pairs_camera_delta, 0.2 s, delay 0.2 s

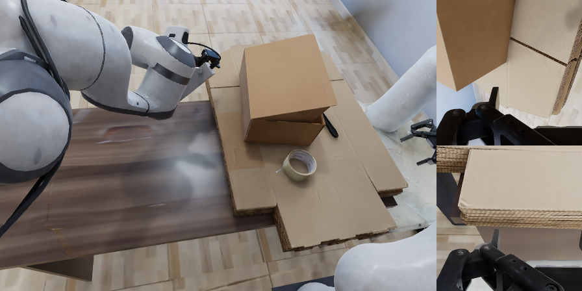R 621 22 818, -78 46 43, -19 -83 53, 87. L -32 -241 843, 51 -4 86, -75 46 47, 88. Camera 718, 10 -53 -84

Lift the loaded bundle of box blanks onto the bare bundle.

done
